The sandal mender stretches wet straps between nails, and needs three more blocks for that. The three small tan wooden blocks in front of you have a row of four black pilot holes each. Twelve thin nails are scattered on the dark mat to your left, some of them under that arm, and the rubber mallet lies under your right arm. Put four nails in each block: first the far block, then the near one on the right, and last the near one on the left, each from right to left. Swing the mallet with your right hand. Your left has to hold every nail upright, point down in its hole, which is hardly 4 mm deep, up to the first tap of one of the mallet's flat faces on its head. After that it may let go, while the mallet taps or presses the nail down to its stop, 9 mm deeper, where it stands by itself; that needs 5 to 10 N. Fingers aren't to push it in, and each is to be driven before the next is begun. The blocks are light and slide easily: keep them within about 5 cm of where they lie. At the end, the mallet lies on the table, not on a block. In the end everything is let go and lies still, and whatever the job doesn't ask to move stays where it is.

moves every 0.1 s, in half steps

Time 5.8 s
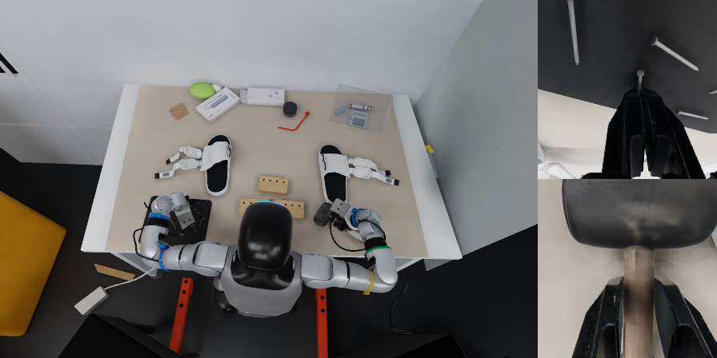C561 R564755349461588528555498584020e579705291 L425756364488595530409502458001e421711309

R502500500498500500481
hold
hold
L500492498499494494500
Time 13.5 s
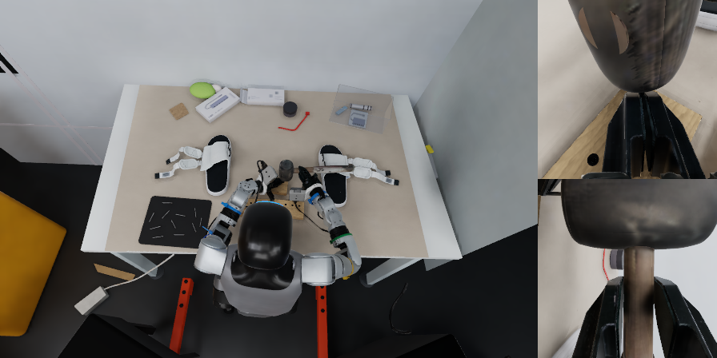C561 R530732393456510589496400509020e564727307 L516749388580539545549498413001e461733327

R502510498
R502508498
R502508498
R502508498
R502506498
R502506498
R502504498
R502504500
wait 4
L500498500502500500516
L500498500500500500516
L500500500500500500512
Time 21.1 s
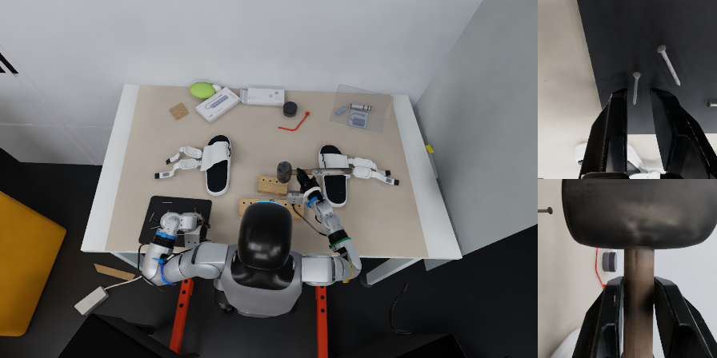C561 R528730390456505589497400504020e564729304 L442756348503594534400501505016e422716297

R500494500502500502490 L502504496498502500484
R500490500504500502490 L502504496498502500484
R498478502511500505490 L500504496498500502494
R496466502517500508490 L498504496
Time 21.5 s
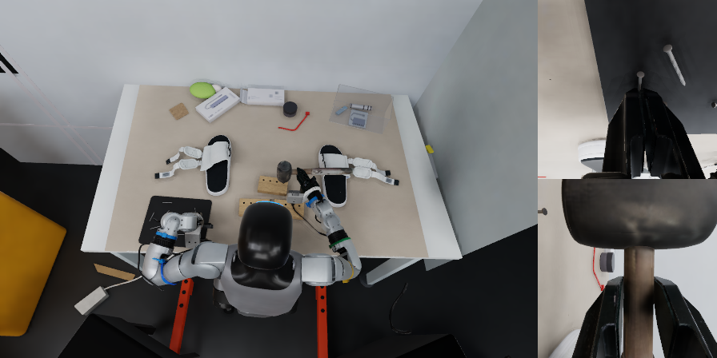C561 R528728390456502590499400502020e564729305 L443756348504594534400502505001e422716297

R493462507521500510490 L500494496495496494500e488476501
R489464509525500509490 L502486498493490489500e484468502
R487474513521500508490 L510466501487478473500
R485484512517500506490 L525450509486468457500
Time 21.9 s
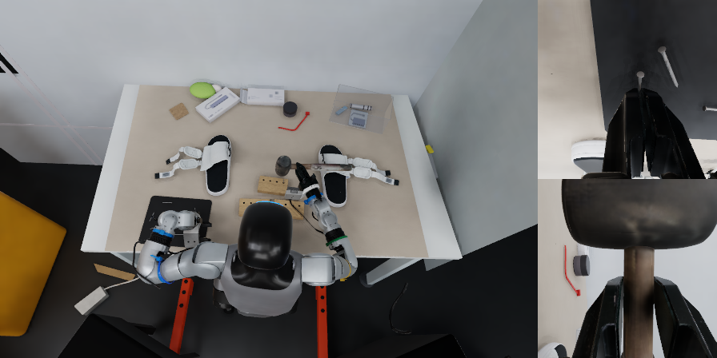C561 R526722392457488589505401489020e561730306 L443754347508596528400509497001e420711298

R485494508508500503490 L538438520480456446500
R486498505 L553434531475448436500
R492500503 L575438541471444431500
L585444545467442431500
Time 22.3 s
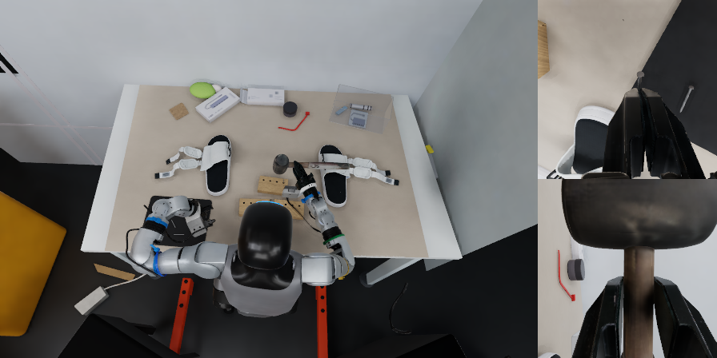C561 R524722392457485589506401486020e560731308 L451744353533592520414538467001e418703304

L598456550463442431500
L604468554459442434500
L612480557455444434500
L617488558451444437500
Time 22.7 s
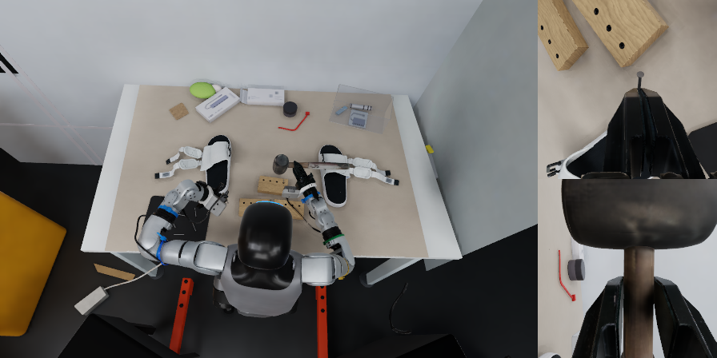C561 R524722392457485589506401486020e560731308 L469738364561577517449555433001e422706315

L617496562452444441500
L616500568452444445500
L614504573452442447500
L610504573452442449500
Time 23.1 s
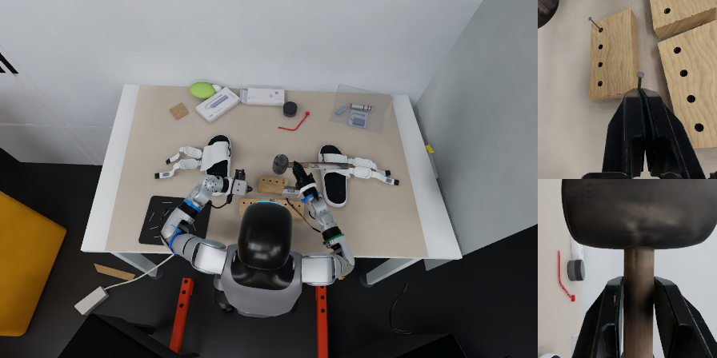C561 R524722392457485589506401486020e560731308 L490739375579557520493542409001e432718325

L602508570453440451500
L594510569455440452500
L574510557460444460500
L557508548466450465500
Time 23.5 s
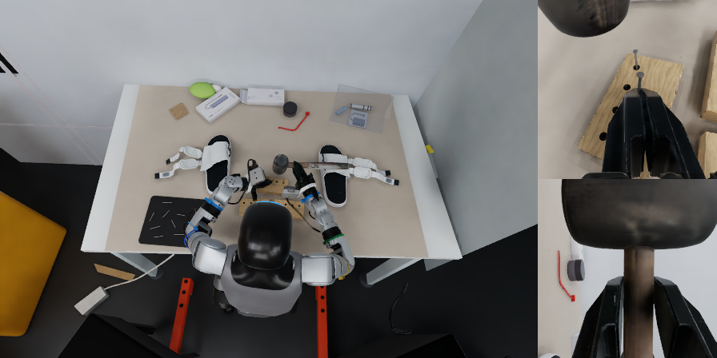C561 R524722392457485589506401486020e560731308 L505744384584544532529515405001e446727329

L534500537477462474500
L523494528484474482500
L508494517493486489500
L507500509499494494500
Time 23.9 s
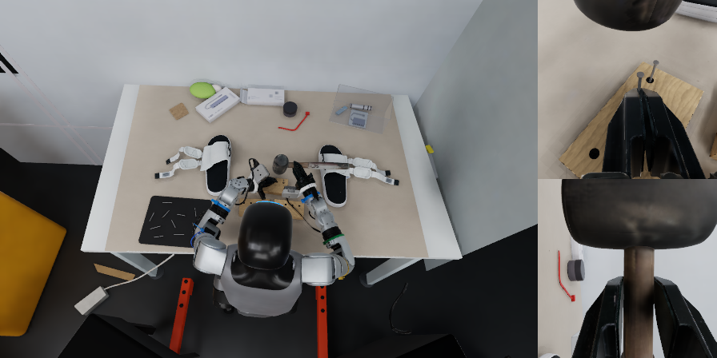C561 R524722392457485589506401486020e560731308 L509747388581540542547498412001e452730329

L505492508506498495500
L507486505506500497500
L507484505
L507484505
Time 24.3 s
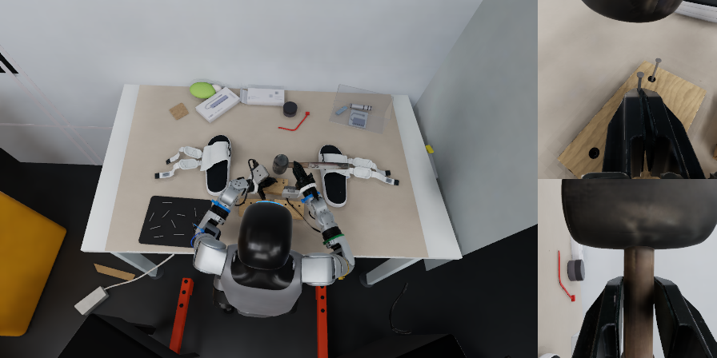C561 R524722392457485589506401486020e560731308 L509748388581539543548497412001e452730329

L506484503
L506484503
L506486503
L504488504
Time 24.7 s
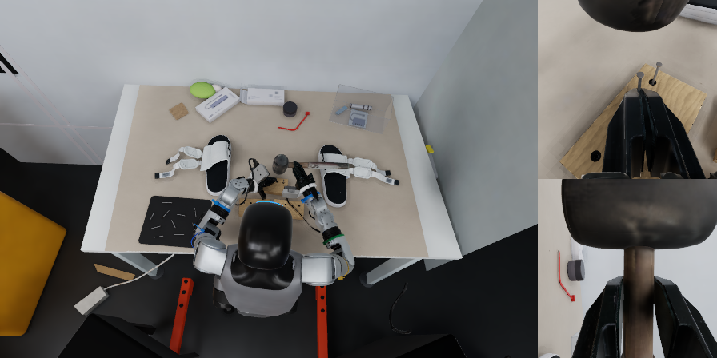C561 R524722392457485589506401486020e560731308 L509747388581539544548498412001e453730329

L502492502
L502494500
hold
hold
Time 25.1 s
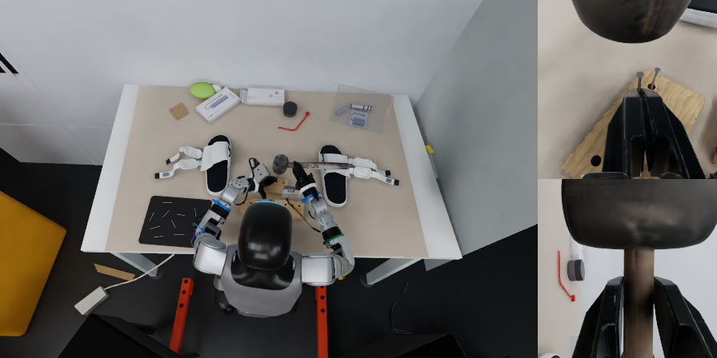C561 R524722392457485589506401486020e560731308 L509746388582538543547499412001e453730329

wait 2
R500502500498498498490 L500504502
R500506500496498498490 L500506504
R500510502494500497490 L500510502
R500512502492500497490 L500510500
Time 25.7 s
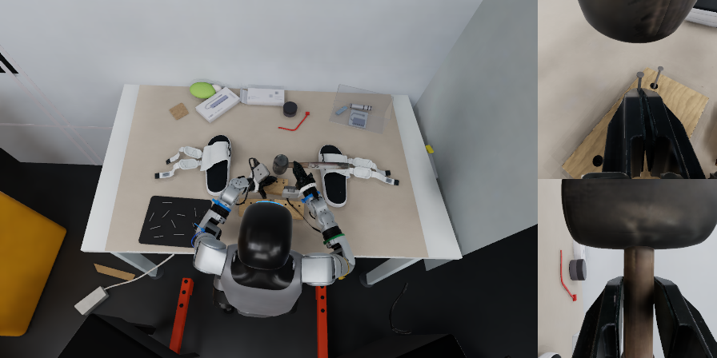C561 R524723393456487589505401488020e560730308 L509747389581538544548499412001e453730329

R500512502494500497490 L502510500
R500510500494500499490 L500514498
R500506500 L500514498
R502504500 L500512498
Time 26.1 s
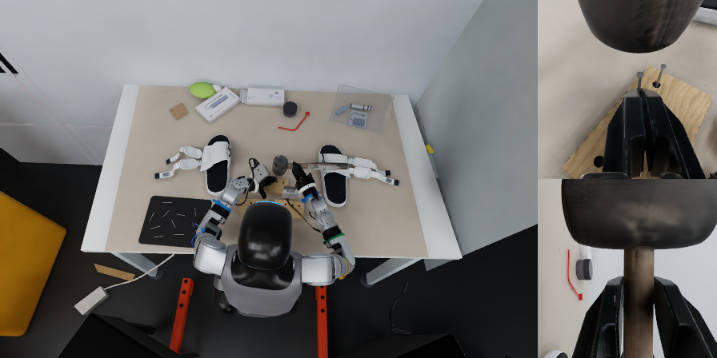C561 R524724393456490589503401490020e560730308 L509748389581538544548499412001e453730329

L500510496
L500508496
L500506496
L500508496
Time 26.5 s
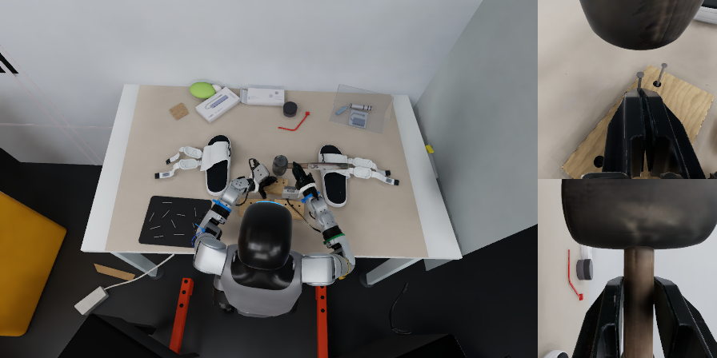C561 R524724393456490589503400491020e560730308 L509748389581537544548499412001e453730329

L500508496
L500506496
L500506496
L500506498
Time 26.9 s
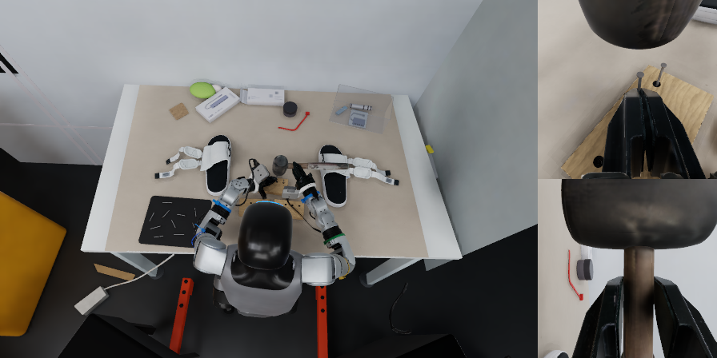C561 R524724393456490589504400491020e560730308 L509748389582537544548500412001e453730329

L500506498
L500504500
hold
hold
R500510500494500497490
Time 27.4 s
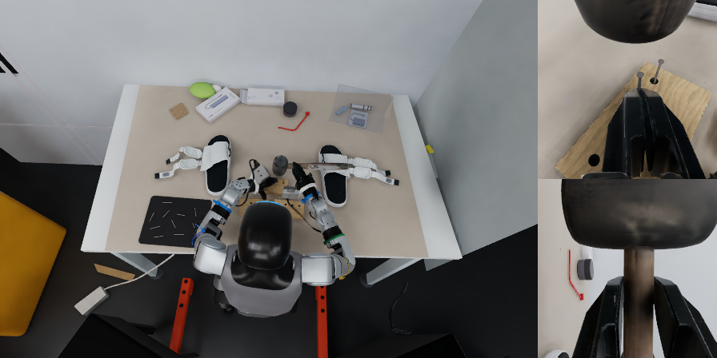C561 R524724393456491589503400491020e560730308 L510749389582538544547499412001e453730329

R500520502489500495490
R498532502483500492490
R498540500479500490490
R500544500475500489490
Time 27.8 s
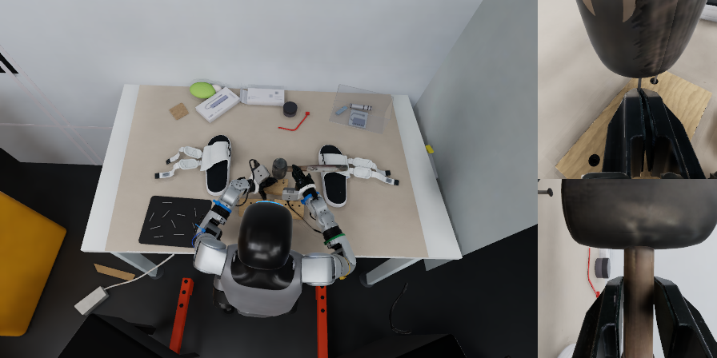C561 R524730393456502590498400502020e561730308 L510749389582538543547499412001e453730329

R502542500475500489490
R498526500485498491490
R498518498491498495490
R498516498494500497490
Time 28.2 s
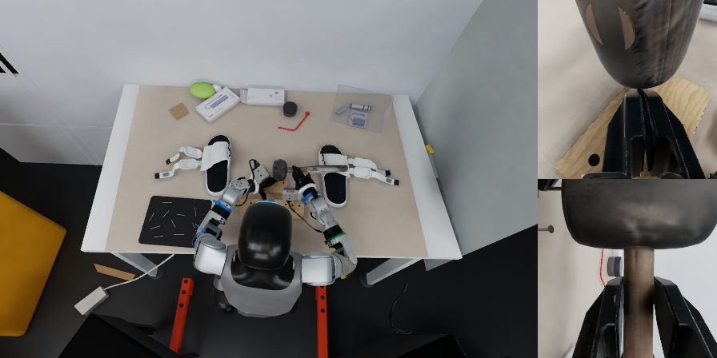C561 R524732393456508589496400507020e561729308 L510749389582538543547499412001e453730329

R500516498494500497490
R500516498494500497490
R498516498494500497490
R500516498494500497490
R500514498
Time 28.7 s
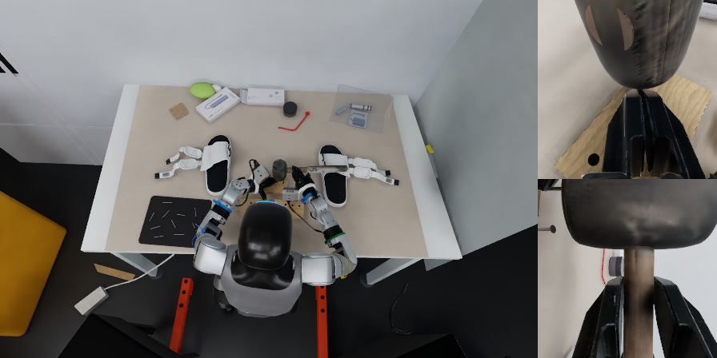C561 R524732393456509589496400508020e561729309 L510749389581539543548498412001e453730329

R500510498
R500510498
R502510498
R502508498
R502508498
R502508498
R502506500
R500506500
R502506500
R502506500
R502504500
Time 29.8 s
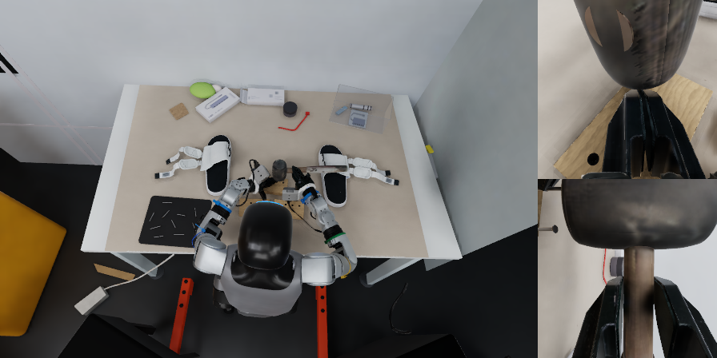C561 R524732393456510589495400509020e561729309 L509749389581539543548498412001e453730329

hold
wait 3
L500498500502500500516
L500498500502500500516
L500500500500500500512
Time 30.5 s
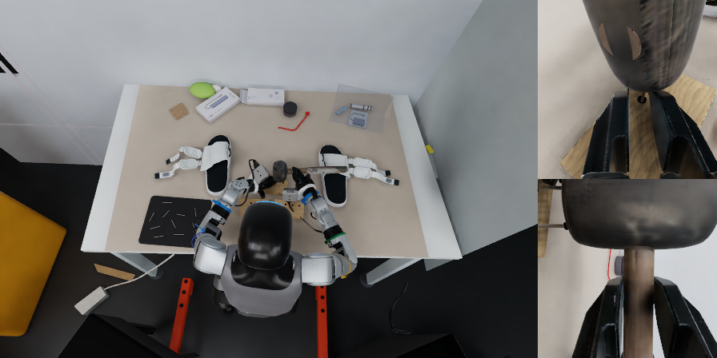C561 R524734393456512589494401511020e561729309 L509749389581539544548500412015e453730329

R498492500 L504500496
R498494500 L504500496
R498494500 L504500498
R496494500
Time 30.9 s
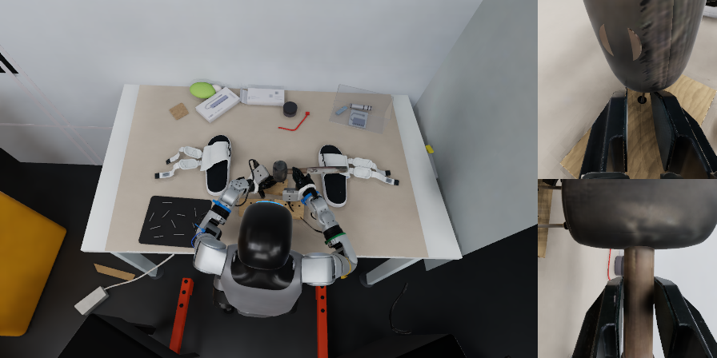C561 R524734393456512589494401511020e561729308 L509749389581539544548500412016e452730328

R498498500 L485494488506510501500
R498500500500500500490 L466490479514520503500
R498512498494500497490 L424476462529536513500
R500522496487500493490 L392470449538546522500
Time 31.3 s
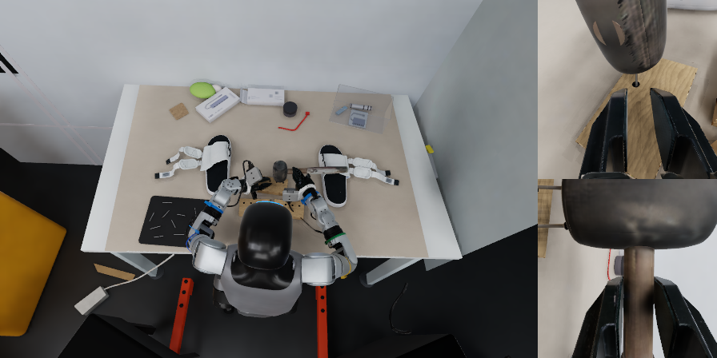C561 R524734393456512589494401511020e561729309 L501745385586537536534512407016e445728326

R499530494481500492490 L371462443545550531500
R501536494479500490490 L373460441548548535500
R503534494481500492490 L370470445547544545500
R503534492485500493490 L368476449547540549500
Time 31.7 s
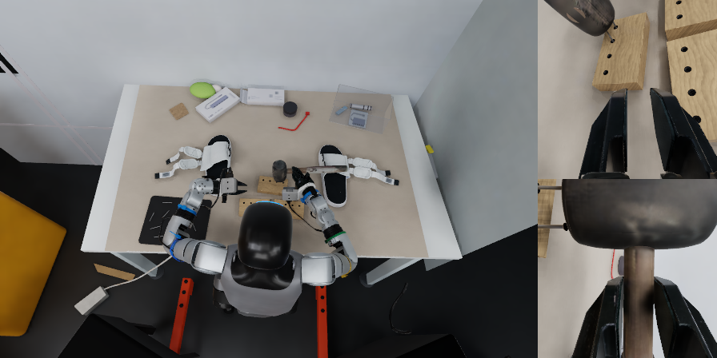C561 R524734393456516589493401514020e562729309 L480738374585549521499541409016e430720319

R503534492487500495490 L371486455544536556500
R503532492487500495490 L371496459542534558500
R504516496496500498490 L378506464539532562500
R500500498506500503490 L382512468537530565500e468442467
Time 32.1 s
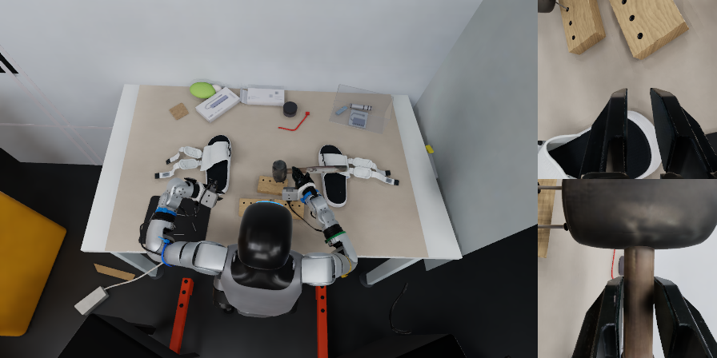C561 R524734393456516589493401514020e562729309 L461737366569570518462556426016e422712313

R500482500517500508490 L390520471533528567500e475446468
R500464502525500511490 L399524474531528567500
R498460502523500510490 L414528481529528567500
R498454504523500510490 L420528484527530572500
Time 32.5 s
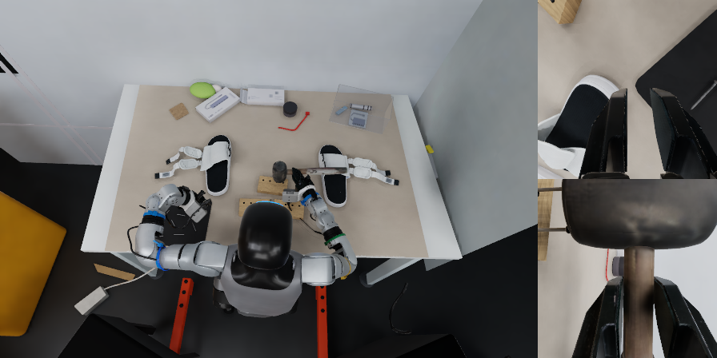C561 R524734392456509589496400508020e561730308 L447742360541589521428546448016e419706308

R498456504519500508490 L429528489526530574500
R496456502517500508490 L437528492524530574500
R494460501513500507490 L451524497519524566500
R489462495511500505490 L460520500514520561500
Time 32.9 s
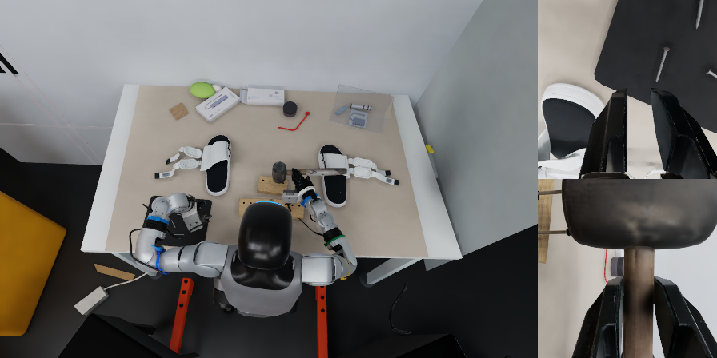C561 R524734392456508589497400507020e561730307 L441747358514595528408522468016e419707306

R487464491510500503490 L470516501509514547500
R487466489508500503490 L476514498505508534500
R489466495510500503490 L480510498502500520500
R492466501510500503490 L482506498501496510500
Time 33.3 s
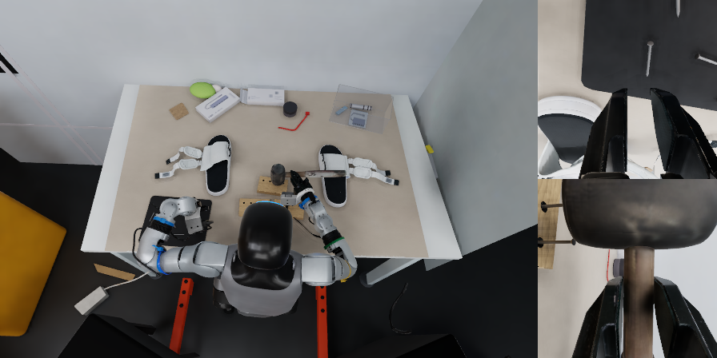C561 R522734389456510589496400509020e561731305 L439749358497594533402504479016e420708306

R494466505511500505490 L484504498498494504500
R494468505511500505490 L484504498498492504500
R494468505513500505490 L484502498498492504500
R494468505513500505490 L484502500498492504500
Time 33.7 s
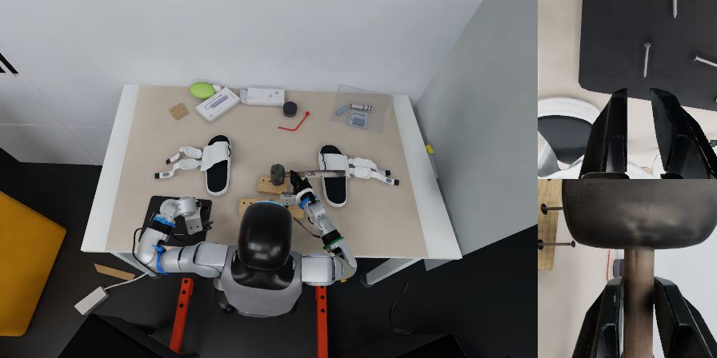C561 R522733389456510589496400509020e561731305 L439749358496594533402503479016e420709305

R496470504511500505490 L486502499498494502500
R498476504508500503490 L490502499
R503484506506500501490 L494502499
R502490504
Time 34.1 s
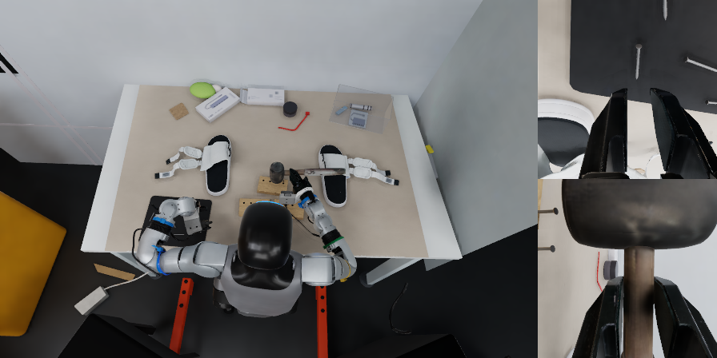C561 R521730389455505589497400504020e561731306 L437749358494595532403502476016e419708305

R502496502
hold
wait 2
L500508500
L502518498
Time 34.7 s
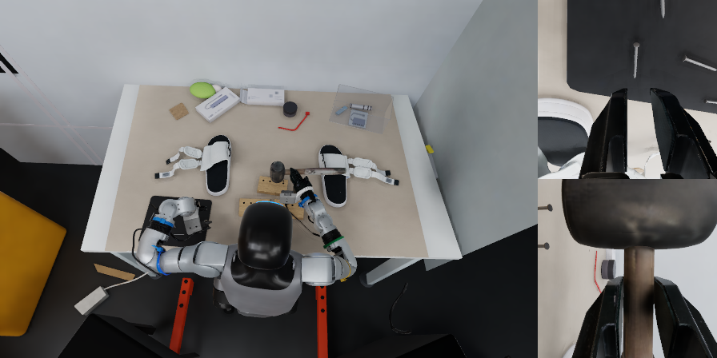C561 R522730390456505590497400504020e561730306 L437750358493594532403501476016e420709305

L502528498
L504534496
L502532496
L502528498
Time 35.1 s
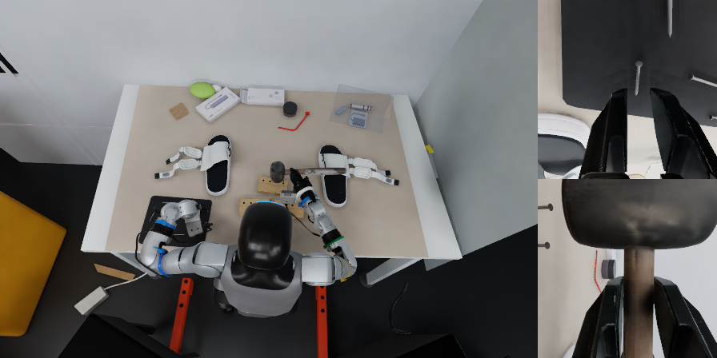C561 R522730390456505590497400504020e561730306 L437755358493594532403502475016e421712304

L502520498
L502516498
L504508500
L504506500
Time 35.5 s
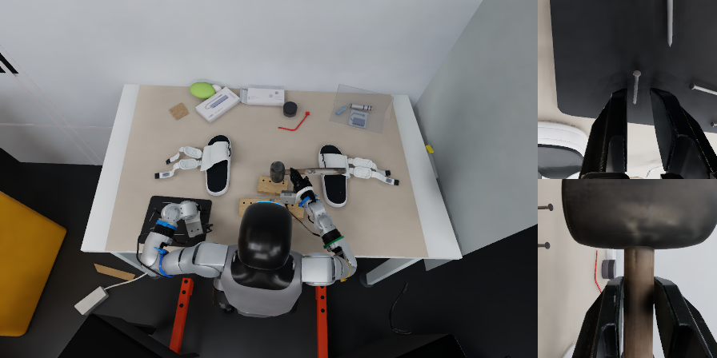C561 R522730390456505590497400504020e561730306 L436756358493594533403501475016e421713304

L506506497
L506506497
L506506495
L506506495
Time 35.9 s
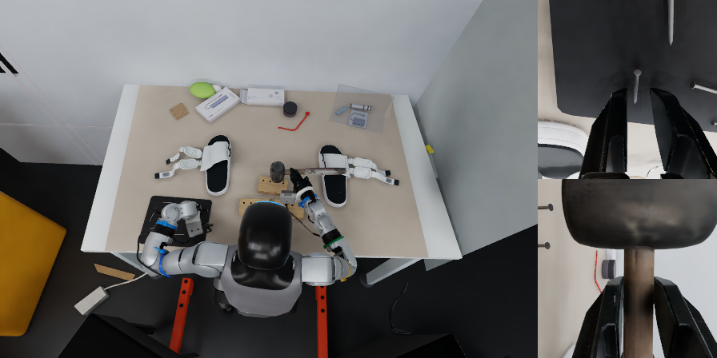C561 R522730390456505590497400504020e561730306 L437756358493594533403501476016e421713304

L506504495
L504504496
L504504496
L504504496
L504504498
L504504498
L504504496
L504504496
L504504496
R498494500502500502490 L504504496498500498484
R498490500504500504490 L502504496498500498484
R496478502511500505490 L500504496498500500494
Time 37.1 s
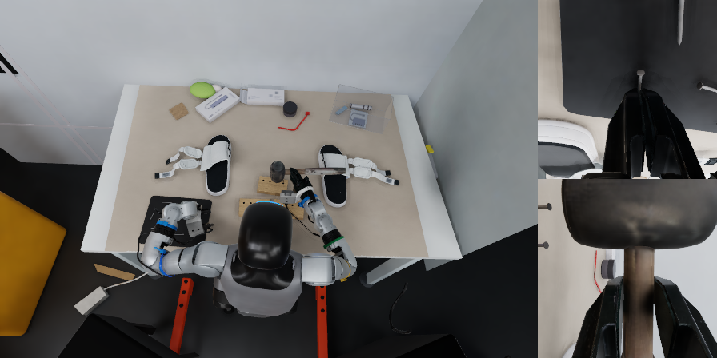C561 R522729390456504590498400503020e561731306 L438756358494594533403503476001e421713304

R494468505515500509490 L498504496
R489464507519500510490 L498494496496494496500
R485466512523500512490 L500486496495490490500
R483476514521500508490 L506470499492478477500
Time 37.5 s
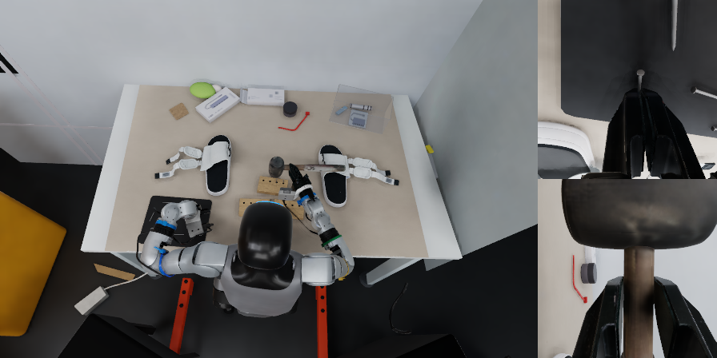C561 R520723391456491590505400492020e559731307 L437756357496596529404504473001e421712305

R481486512517500504490 L515452509492468465500
R483496508508498501490 L532436521489456451500
R484498506 L549428529488450443500
R490500503 L568434535483446437500e495460533
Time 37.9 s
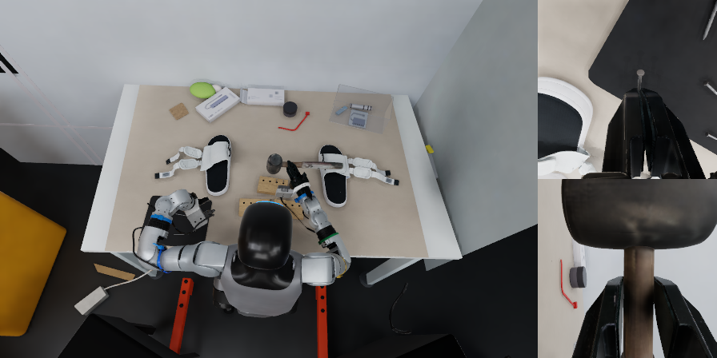C561 R519722393457486589506401487020e557732309 L442747360515596522417524449001e420708308

R492498501 L580442536481446436500e499468532
R494500499 L591452541479446436500
R494498499 L603462546479446434500
R494498499 L610470549477448436500
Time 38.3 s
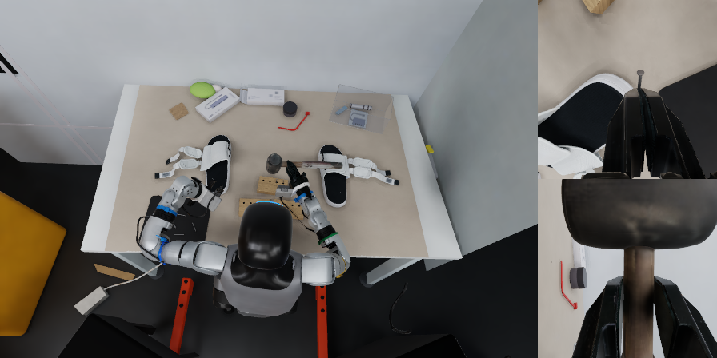C561 R518722393456486589506401487020e557732310 L458740367544588520451542424001e422708315

R494498499 L612478551476450438500e529528549
R496498498 L614486553474450440500e537532550
R496498498 L614492557472450441500
L614500557472450441500
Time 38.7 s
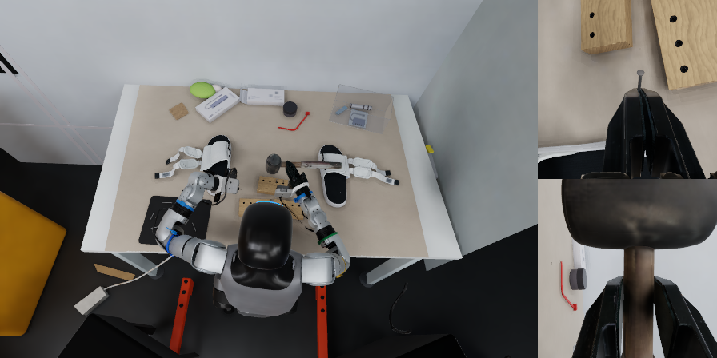C561 R518722393456486589506401487020e557732310 L478739376568570522490539408001e430716323

L609502561472450443500
L599506560470450445500
L595508559470450445500
L574510551473456451500
